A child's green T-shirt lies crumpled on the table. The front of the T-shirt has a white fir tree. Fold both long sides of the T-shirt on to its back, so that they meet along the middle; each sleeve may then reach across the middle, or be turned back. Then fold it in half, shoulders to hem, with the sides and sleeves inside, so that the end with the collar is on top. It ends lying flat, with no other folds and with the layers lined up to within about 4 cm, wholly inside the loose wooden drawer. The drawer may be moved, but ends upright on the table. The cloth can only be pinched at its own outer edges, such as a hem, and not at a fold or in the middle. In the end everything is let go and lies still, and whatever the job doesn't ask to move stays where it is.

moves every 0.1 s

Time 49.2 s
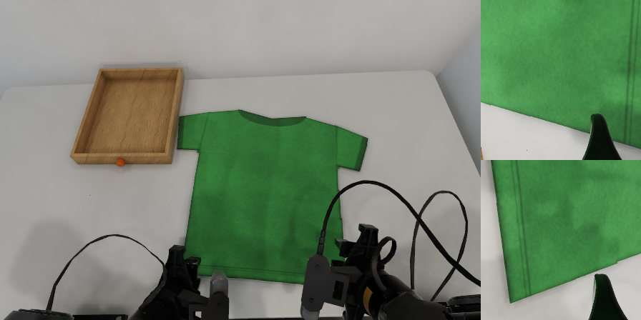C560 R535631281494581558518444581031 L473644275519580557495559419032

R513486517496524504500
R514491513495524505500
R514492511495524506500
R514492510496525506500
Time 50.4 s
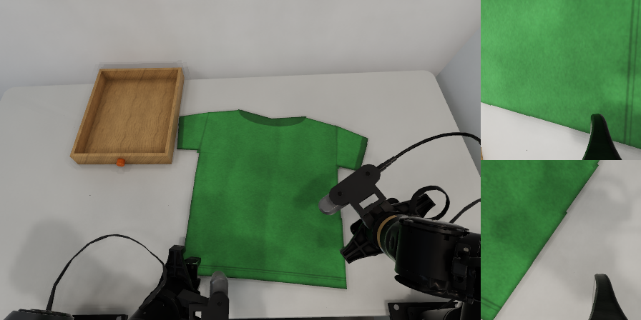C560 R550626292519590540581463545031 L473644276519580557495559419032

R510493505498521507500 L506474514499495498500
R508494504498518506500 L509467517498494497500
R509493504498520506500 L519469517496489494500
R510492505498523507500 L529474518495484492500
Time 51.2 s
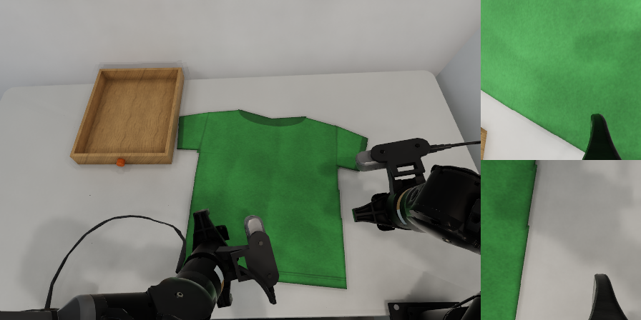C560 R559623295522594527597476502031 L488633286510584554527550418032

R511492505499525509500 L538500515492477489500
R511492505500525509500 L539500515492477489500
R511492505500525509500 L539500516491478489500
R512492505500525509500 L539500517491478489500
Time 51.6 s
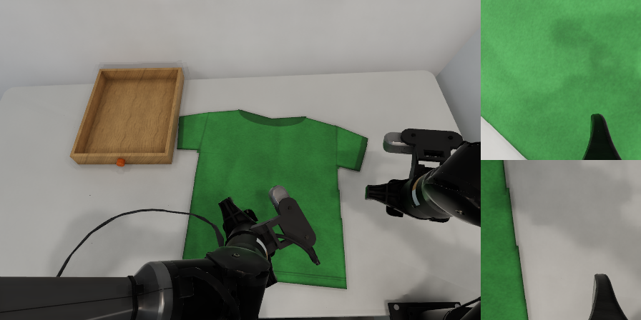C560 R564622297520596521596485475031 L501634291506587548551539423032

R512491505500525509500 L538500519491478488500
R511491506501525509500 L538500520491478488500
R512491506501525509500 L538499521491478488500
R512492506502524509500 L538499521491478488500
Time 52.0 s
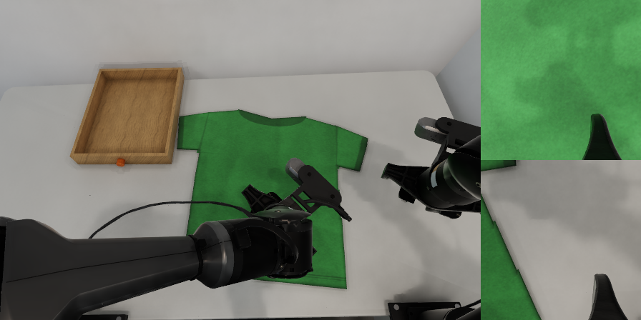C560 R569620299517597517586494450031 L513635297505591541572525435032

R512492505502524509500 L538499522490479488500
R512492505502524509500 L537499523490479488500
R512491506503524509500 L536499525490479487500
R513491507503524509500 L536499526490479487500
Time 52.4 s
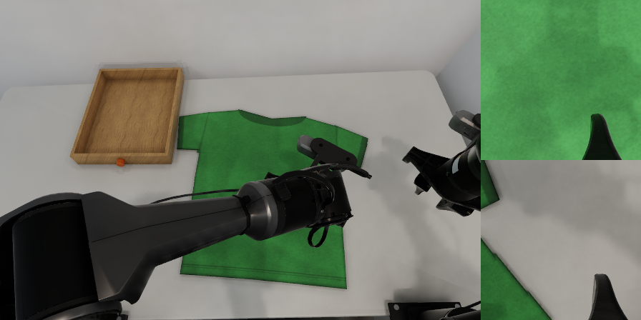C560 R574619300512598515571502429031 L524636305507595532587510452032

R513491507504524509500 L535498527490480487500
R514491507504524509500 L534498527490480487500
R508493505503517506500 L523497519493486490500
R507493505503515506500 L520497517494488490500
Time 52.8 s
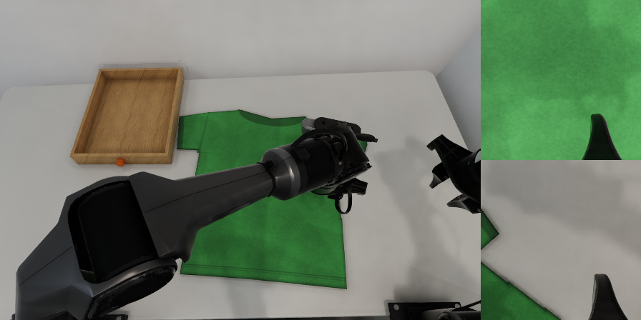C560 R579617301509599514552508415031 L533637313511596524595496469032

R508493505503515506500 L519496518494489491500
R508492506503515506500 L521495519494488490500
R505493506503510504500 L515495514496491492500
R504494506503509504500 L512495513497492493500
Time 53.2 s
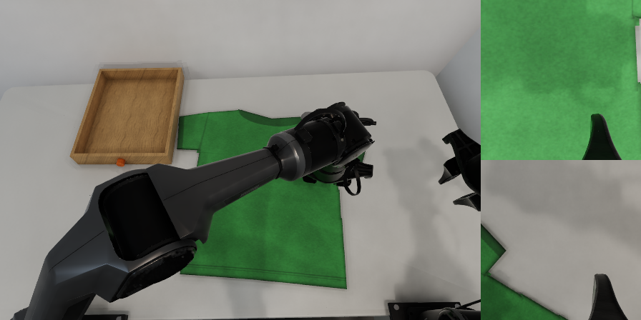C560 R582617301507599515540511409031 L537638317515597519597489480032

R503494505503508504500 L512495512497493493500
R503494506503508503500 L513494512497494493500
R503494506503507503500 L511494511498494494500
R503494506503507503500 L510494511498494494500
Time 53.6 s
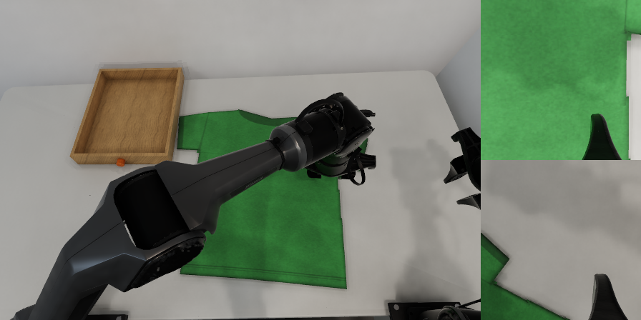C560 R584616301505599516532513406031 L540638320518597517598484486032

R503494506503507503500 L510494511498494495500
R502494507503507503500 L510494511498495494500
R502494507503506502500 L508494509499496495500
R500495506503504502500 L506494507500497496500
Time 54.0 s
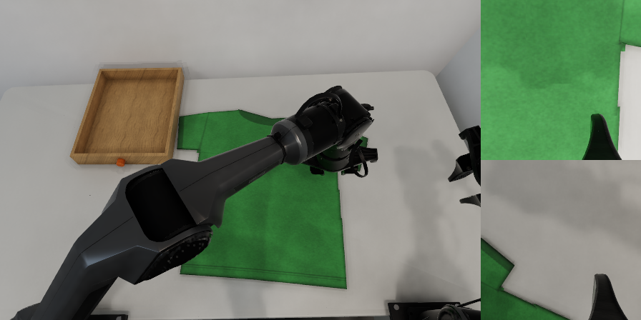C560 R585616301505599516526514405031 L542638322520597515598481491032

R499495506502502502500 L505493505500498497500
R499496506 L505493504501498497500
R499496506 L505493504501498497500
R499496506 L504493504501498497500
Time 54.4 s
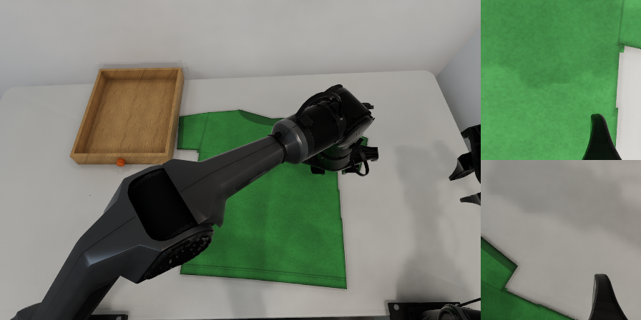C560 R585615302504598517525516404031 L542638322520597515598481492032

R499497505 L504494504501499497500
R499498503 L503496503
L503496503
L503497502
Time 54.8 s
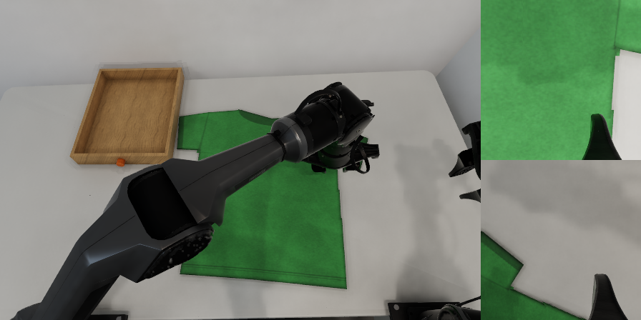C560 R585614303503598518524517404031 L543637323522596515598479493032

L502498501
hold
hold
hold
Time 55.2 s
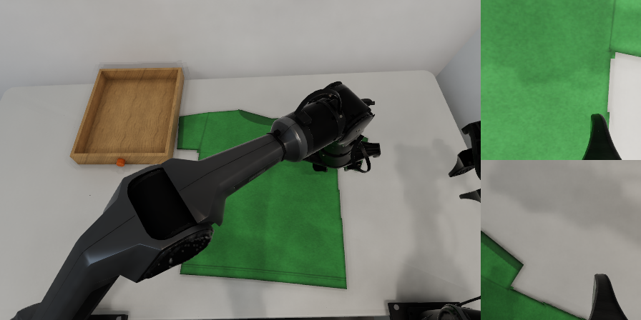C560 R585615303503598518524517404031 L543637323523596516597478493032

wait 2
L505514501499500501500
L509526503498500502500
L511532503498500503500
L508533501498500503500
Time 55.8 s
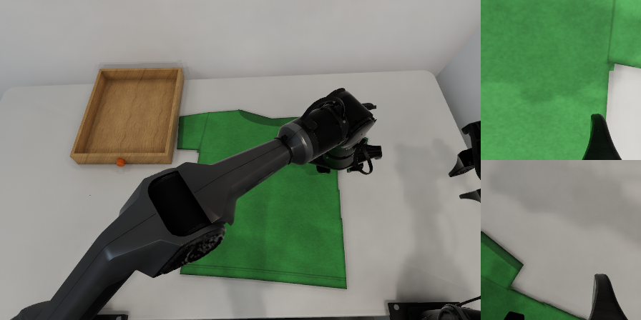C560 R585615303503598518524517404031 L546643325523596515597478493032

L505528499499500503500
L504522499
L505517500
L506512500
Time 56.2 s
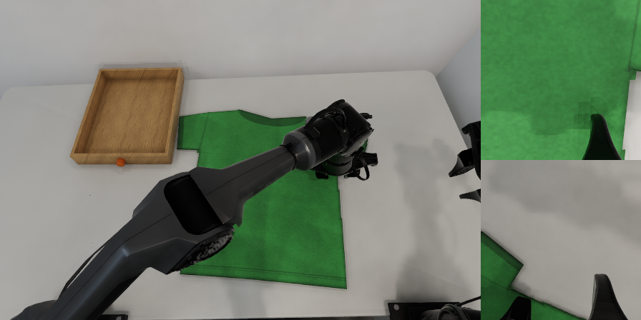C560 R585615303503598518524517404031 L547650325520597514598480494032

L505510499
L504510499
L504511499
L503513498500501501500
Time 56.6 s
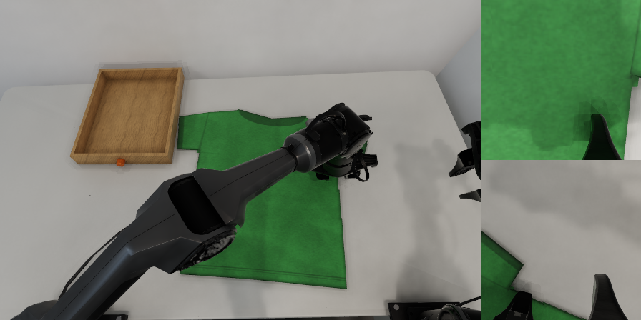C560 R585615303503598518524517404031 L548652325521597514598480494032

L503513497
L502510497500501502468
L502510497499501502468
L501509497499501502482
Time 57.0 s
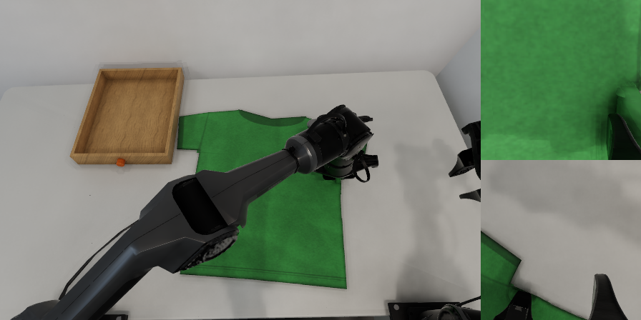C560 R585615303503598518524517404031 L549653326522596515598479494012

L498508496499501502489
L497508496499501503489
L497508496499501503489
L497508496
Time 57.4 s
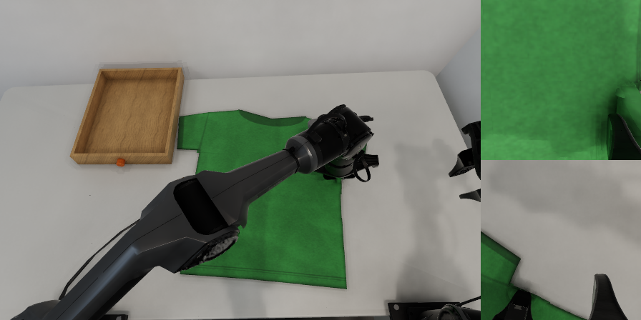C560 R585615303503598518524517404031 L549653326522596515598479494012

L497507495
L498507496
L498507496
L499506496
L499506497
L499505497
L499505497
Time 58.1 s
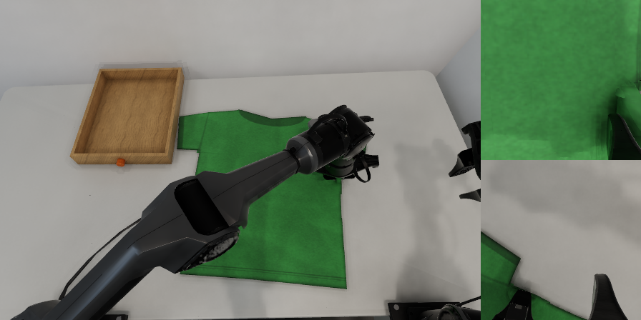C560 R585615303503598518524517404031 L549653326521596515598479494012

L499505497
L499505498
L499504498
L499504498
L499504498
L499504498
L499504498
L499504498
L499503498
L499503498
L499503498
L499503498
L499503498
L493484498499500498490
L486464499498500495490
L480446501498500492490
L480431508500499489490
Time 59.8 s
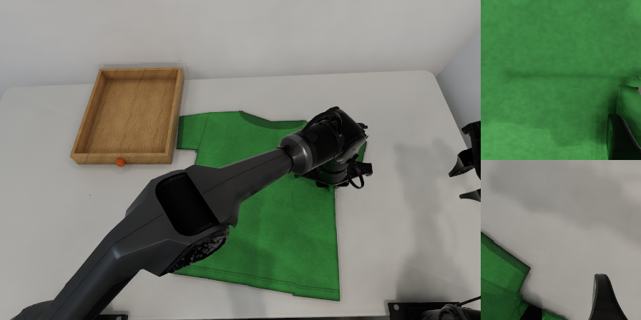C560 R585615303503598518524517404031 L543652320518598507598482493012

L480416518503498486490
L491425524506497486490
L488424524507498486490
L479425521507498487490
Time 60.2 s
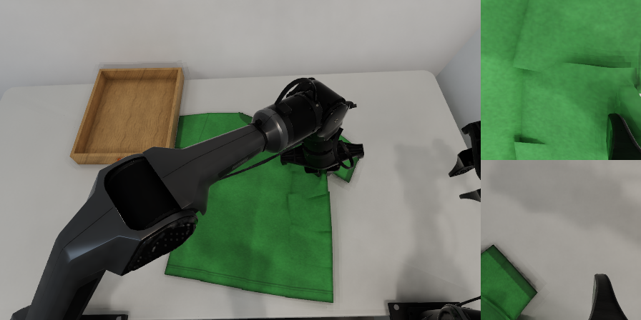C560 R585615303503598518524517404031 L536638321524597506597476494012

L470420519506498486490
L480431519507498487490
L478439520507498488490
L473446519507498489490
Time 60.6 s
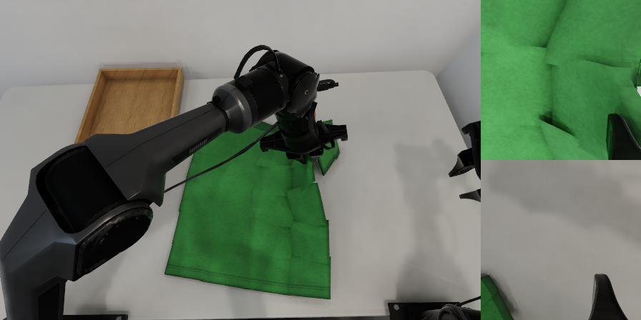C560 R585615303503598518524517404031 L527627322529596504596471495012

L471447518507499489490
L468456520508498487490
L465466522509498486490
L468472521509498486490
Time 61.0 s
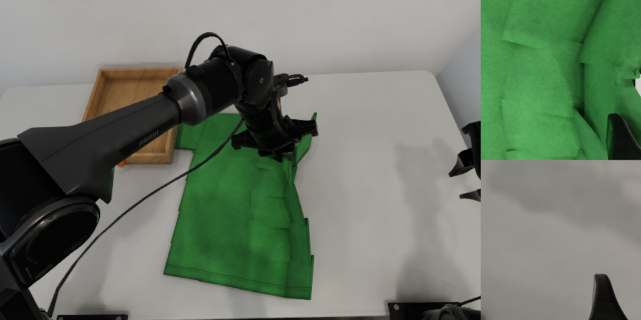C560 R585615303503598518524517404031 L515625322534594502594466496012

L474483521510498485490
L480492521510497484490
L484495522510497484490
L491500523510497484490
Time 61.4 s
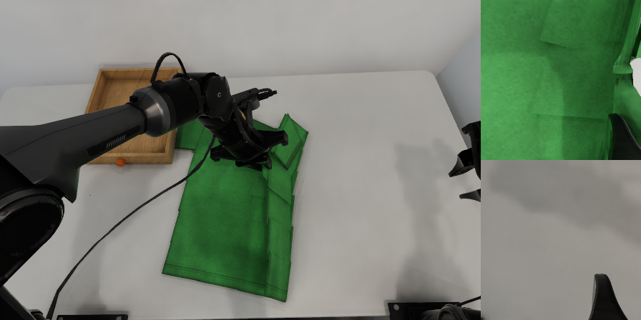C560 R585615303503598518524517404031 L507633322543591500590457497012

L497501523511497485490
L501501523512497486490
L501494524511497490490
L502494524510497492490
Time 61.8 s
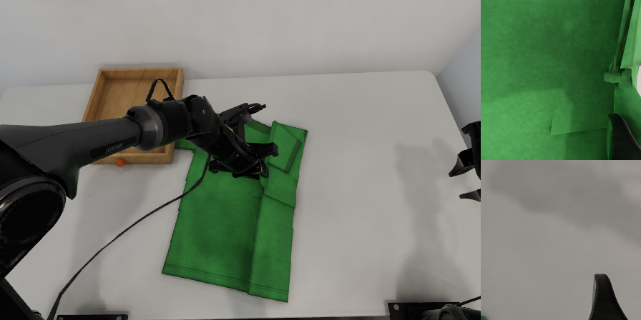C560 R585615303503598518524517404031 L507641321551586501586449497012

L503493524510496493490
L503493523510497494490
L501494522508497495490
L499495520507497497490
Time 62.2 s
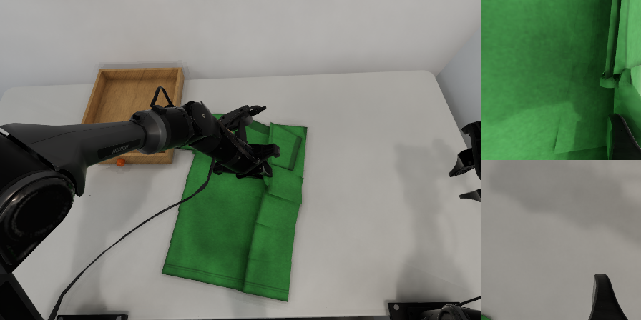C560 R585615303503598518524517404031 L509643323556583504583445497012

L498496518507497498490
L496498518507498498490
L495500517507498499490
L495502516507498499490
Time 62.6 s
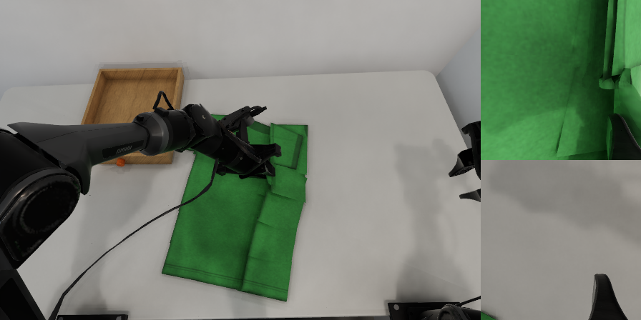C560 R585615303503598518524517404031 L511644324558581505581442498012

L493502516507498500490
L492501515506499501490
L491500515506499502490
L490499514506499502490
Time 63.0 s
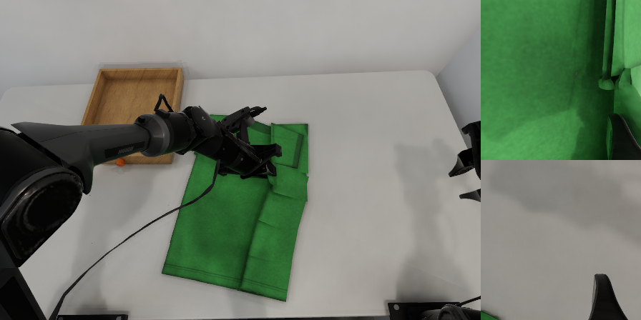C560 R585615303503598518524517404031 L512644324559580506580441498012

L490499514506499502490
L490499514506499502490
L490499514506499502490
L491499512505499502490
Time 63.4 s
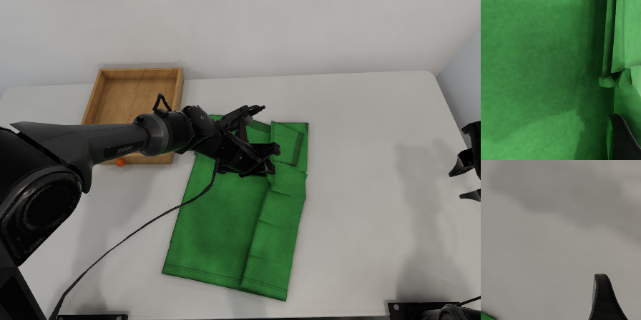C560 R585615303503598518524517404031 L511644326559580508581441497012

L493499509504499502490
L495499507503500502490
L495499506503500502490
L495499506503500501490
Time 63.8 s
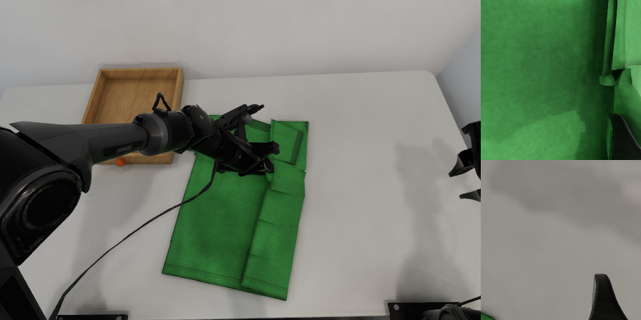C560 R585615303503598518524517404031 L510644326559581509581441497012

L495499506503500501490
L495499506503500501490
L496499505
L496499505
L496499505
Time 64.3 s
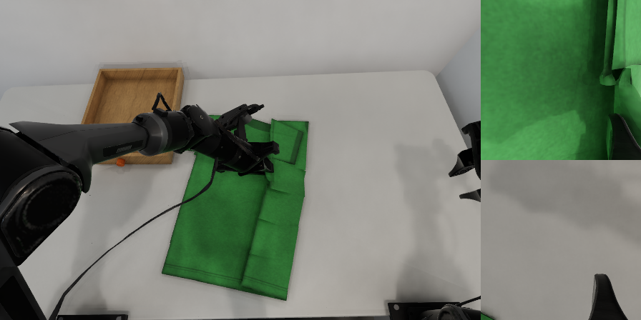C560 R585615303503598518524517404031 L510644326559581509581441497012

L496499505
L496499504
L496499503
L497499503
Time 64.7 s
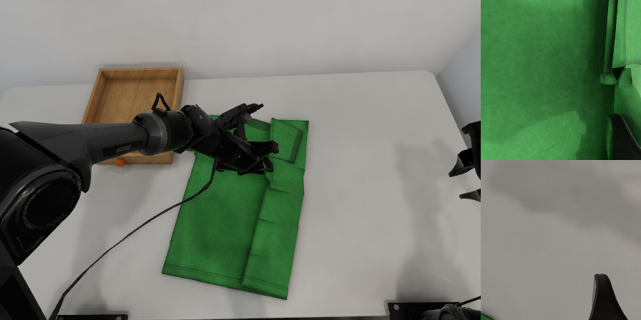C560 R585615303503598518524517404031 L510644327558581510581442497012

L497499502
L497499502
L498499502
L498499502
L498499502
L498499501
L498499501
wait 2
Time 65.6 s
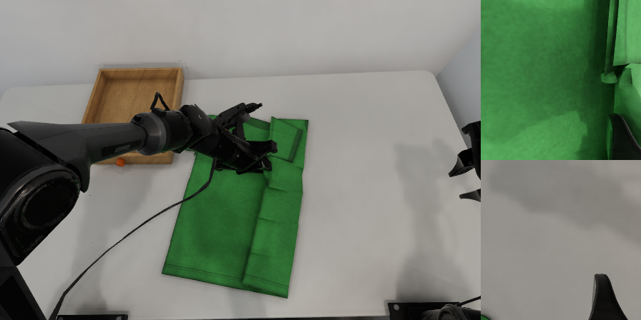C560 R585615303503598518524517404031 L509644328558581510581442496012

hold
hold
hold
L501499500500500500521
L501499500500500500521
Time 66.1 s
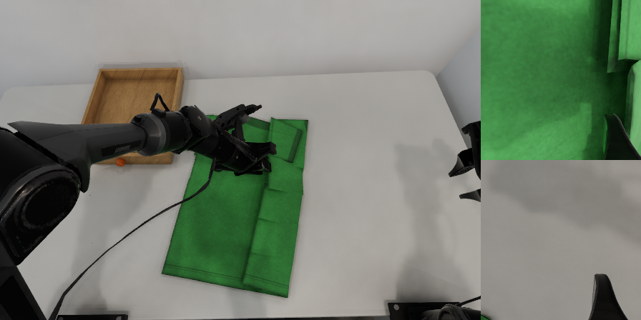C560 R585615303503598518524517404031 L508646326556582509583444495023

L502497501500500500515
L507487506501499497500
L508485507502498496500
L508486506501498496500
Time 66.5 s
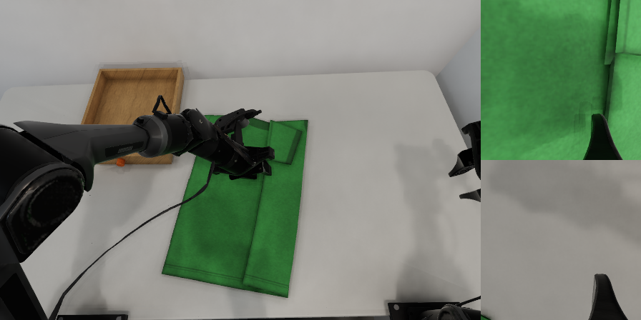C560 R585615303503598518524517404031 L507648326555583509583445495031

L506489504501499497500
R492503513501496499500 L499478506501499498519
R484505525501491499500 L491470508501500500519
R479507536501488499500 L484465509501500501510
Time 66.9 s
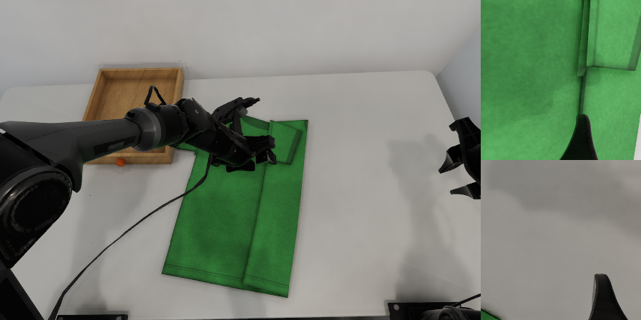C560 R581616307502599517530516406031 L507640329557581512582443495049

R487504528502492499500 L486476505
R485504528502492498500 L480484510501502503500
R480504530502491498500 L474489516502502505500
R475505535503489498500 L468488522503502506500
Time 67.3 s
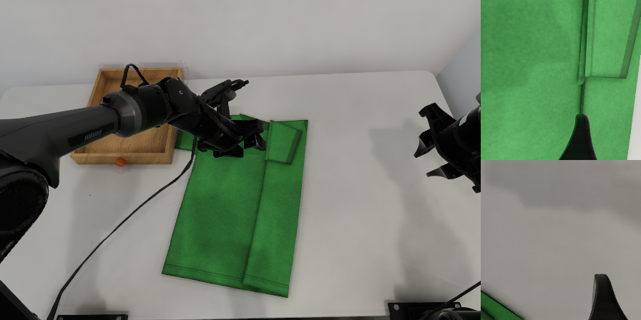C560 R575618316501599517541515410031 L500634334555583513584446494049

R483504526503492499500 L475491516502502505500
R481504525503492499500 L474495516502502505500
R477504527502491498500 L470499518502502506500
R471505531502489498500 L466500522502502507500
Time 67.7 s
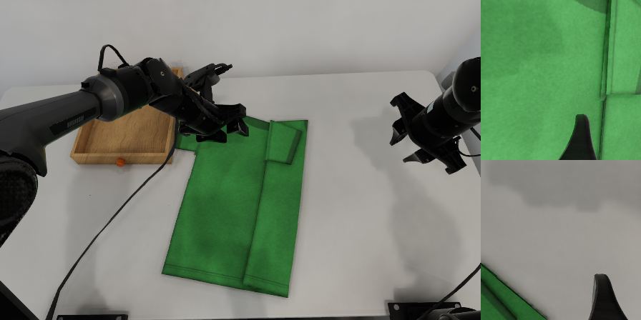C560 R567620324500598518550515415031 L492630341551585516586450492049

R479503523502492499500 L473503516502502506500
R478503521503492499500 L472506515501502506500
R473503522503491499500 L468508516501503507500
R466504526503489499500 L464508519501503508500
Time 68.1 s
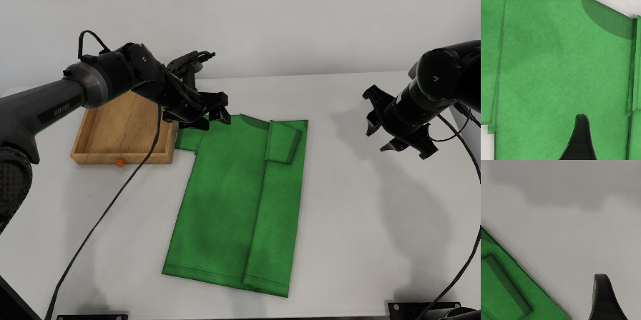C560 R558622331498598518558516420031 L482629348546587519589455491049

R475503520503492499500 L471508514500502506500
R474503518502492499500 L470508512500502506500
R470504518502491499500 L466508512499502507500
R464504520503490499500 L461508514500502508500
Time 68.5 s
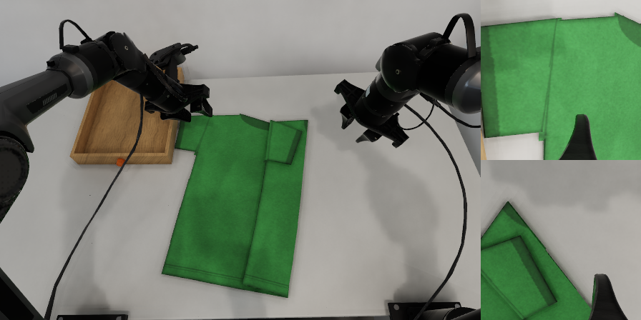C560 R548624337497598519566516427031 L472629354541589520591460490049

R474503514502492499500 L469508510499502507500
R473503512502493499500 L468508509499502507500
R468503513503492499500 L464508509499502507500
R462504513503490499500 L459508511499502508500
